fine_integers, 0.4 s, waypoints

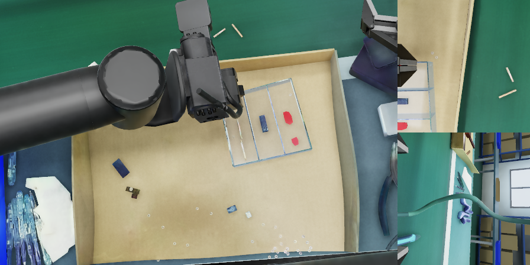R 464 -217 122, 95 16 -27, 17 -99 0, 107. L 326 76 56, 0 0 -100, 9 -100 0, 1. Camera 152 -16 854, 16 17 -97, -9 -98 -18
46442,-21666,12187,-24207,-1989,-18277,10660,32641,7626,5618,31380,1394,64,141

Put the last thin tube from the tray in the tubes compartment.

46442,-21666,12187,-24207,-1989,-18277,10660,33007,6376,5445,31337,2055,83,0
